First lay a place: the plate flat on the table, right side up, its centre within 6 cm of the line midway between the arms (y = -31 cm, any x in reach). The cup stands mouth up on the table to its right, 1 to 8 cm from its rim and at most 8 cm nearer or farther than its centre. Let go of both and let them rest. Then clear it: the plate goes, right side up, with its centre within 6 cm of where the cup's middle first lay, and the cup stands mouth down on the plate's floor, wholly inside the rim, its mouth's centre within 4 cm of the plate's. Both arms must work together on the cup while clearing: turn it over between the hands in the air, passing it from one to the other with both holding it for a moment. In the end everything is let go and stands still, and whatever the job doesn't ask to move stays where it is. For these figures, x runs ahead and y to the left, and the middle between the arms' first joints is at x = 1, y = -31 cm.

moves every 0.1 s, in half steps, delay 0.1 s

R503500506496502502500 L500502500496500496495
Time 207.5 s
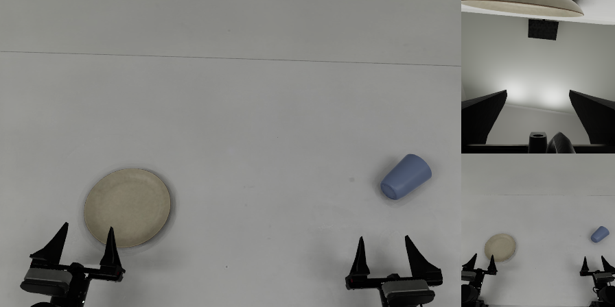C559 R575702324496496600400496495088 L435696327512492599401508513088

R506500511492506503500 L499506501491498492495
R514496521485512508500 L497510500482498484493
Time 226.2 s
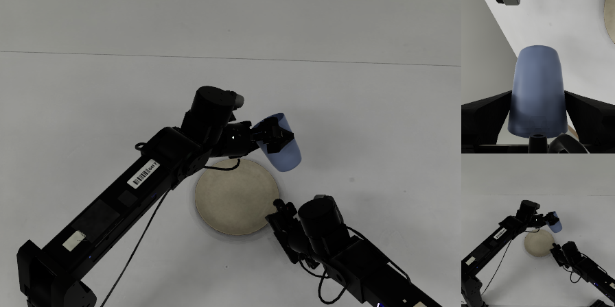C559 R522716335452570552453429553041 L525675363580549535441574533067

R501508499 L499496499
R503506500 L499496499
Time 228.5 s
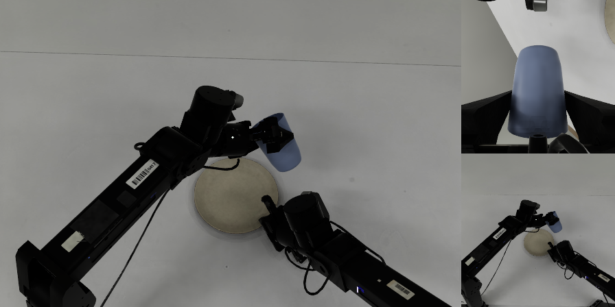C559 R518723340452571552453429553006 L525675363580549535441574532067

R501482499504500504495
R500462500509500508495
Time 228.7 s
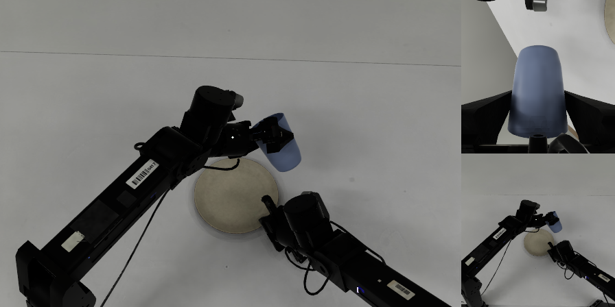C559 R518723340452570552453429553006 L525675363580549535441574532067

R499450501513500512495
R497452503512500514495
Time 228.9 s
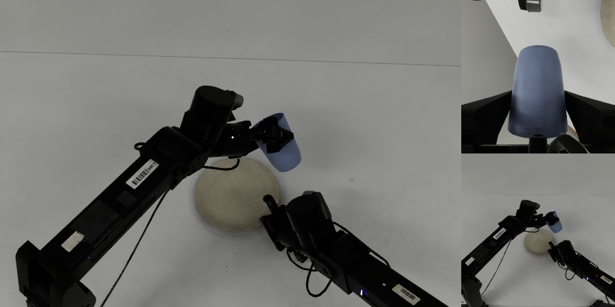C559 R518720340451569554454427551005 L525675363580549535441574532067

R496456504511498512496
R493468505510498509496
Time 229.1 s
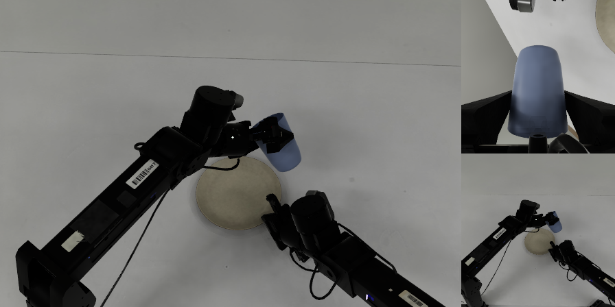C559 R519717340450566555456425550005 L525675363580549535441574532067

R492476506507498507496
R492480506507498507496
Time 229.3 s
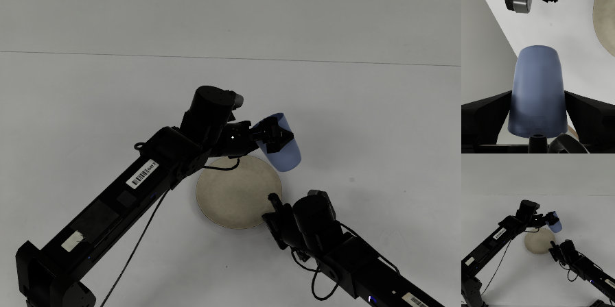C559 R519716339449566556457425549005 L525675363580549535441574532067

R492480506507498507496
R492480506507498507496
R492480506507498507496
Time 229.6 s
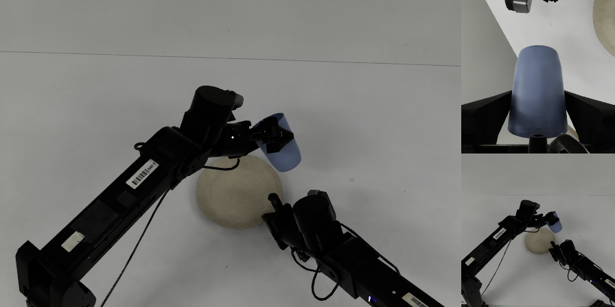C559 R519716340449565556457424549005 L525675363580549535441574532067

R493482505506498505496
R494490503
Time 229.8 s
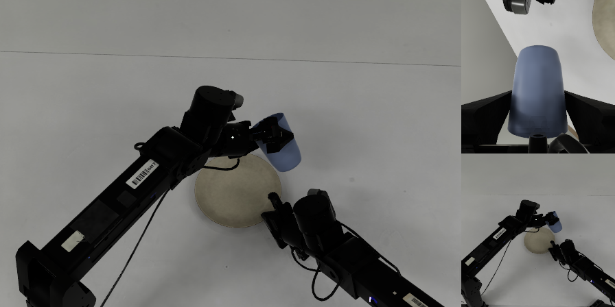C559 R518715340448564557458423548005 L525675363580549535441574532067

R497494503
R499496501
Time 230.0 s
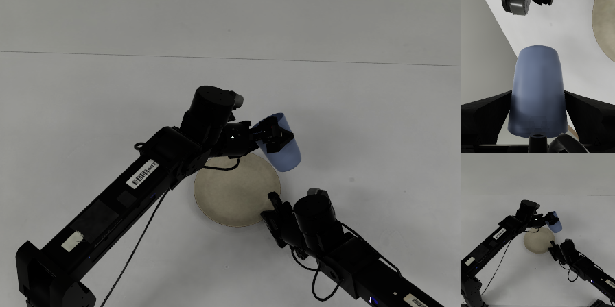C559 R518714340447563557458422547005 L525675363580549535441574532067

hold
hold
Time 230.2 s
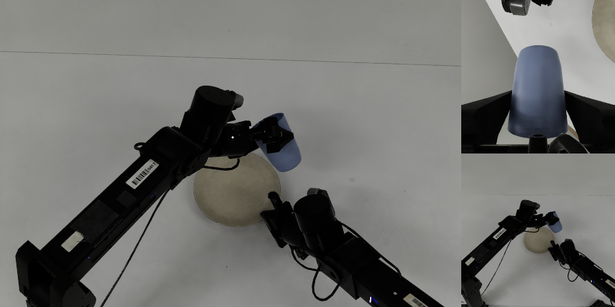C559 R518714340447563557459422547005 L525675363580549535441574532067

R510498501500504500496 L504502501497498497490
R521498500500508500496 L509504502496498496490
R545502500500514500496 L519510503491496492490
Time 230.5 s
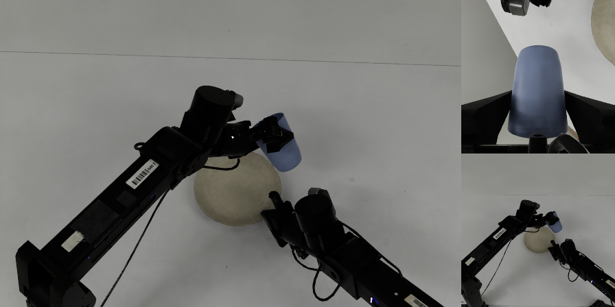C559 R518713340447562558459421547005 L525675363580548535441575531067

R565508502499520499496 L527516503487496491490
R575508503497524497496 L537522501481494488490
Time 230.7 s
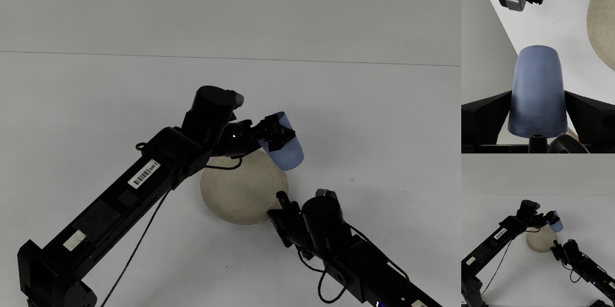C559 R523713341449561561462421548005 L527675363581547535443577528067

R577506502497526497496 L541524502478492488490
R578508500497526497496 L544522505478492486490
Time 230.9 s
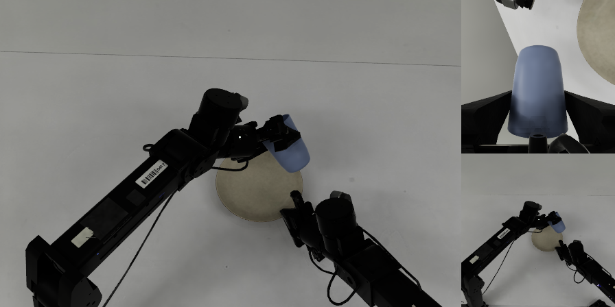C559 R530712341454561565466421550005 L530677363582547534445580522067

R579508499497526497496 L544520508477492484490
R579508499496526499496 L544520508478490483490
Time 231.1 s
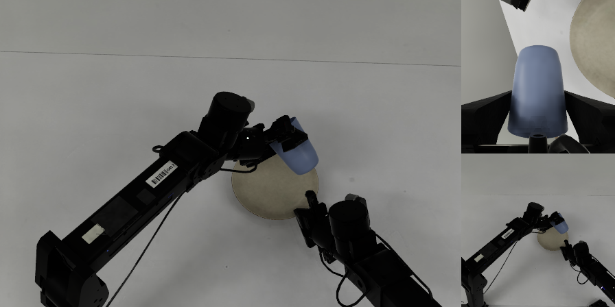C559 R537712341460561568470421553005 L534680364583546532448584515067

R578508500496524499496 L547518505478490483490
R576508499496524499496 L547520505477490484490
